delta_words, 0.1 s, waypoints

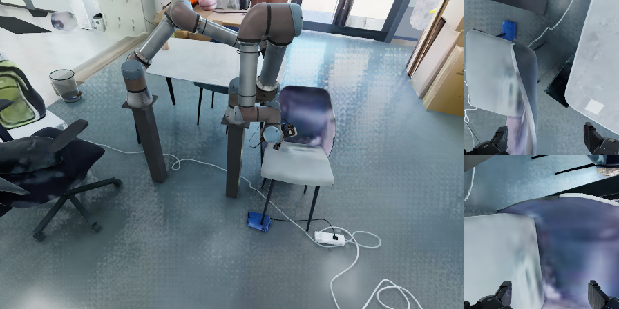R 318 947 1101, 36 64 68, 21 -77 60, 87. L 297 774 1509, 38 88 -29, -5 33 94, 88. Camera 1634, 3 71 71, 100 -4 0

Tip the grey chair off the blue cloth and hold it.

R left 5 down 18 near 20 tipaway 0 close 33 L right 28 down 14 near 10 ccw 1
